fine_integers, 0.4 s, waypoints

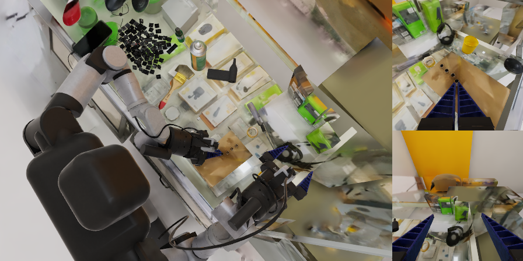R 538 -227 286, 96 13 -24, 13 -99 1, 103. L 378 -61 89, 60 -57 -56, -69 -72 -1, 7. Camera 213 -160 1379, 11 16 -98, 83 -56 0
53770,-22697,28640,-24111,-1738,-18912,10333,37800,-6051,8909,23264,-9427,12454,662

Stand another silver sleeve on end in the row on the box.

53770,-22697,28640,-24111,-1738,-18912,10340,37835,-6400,8150,22252,-8766,13747,0
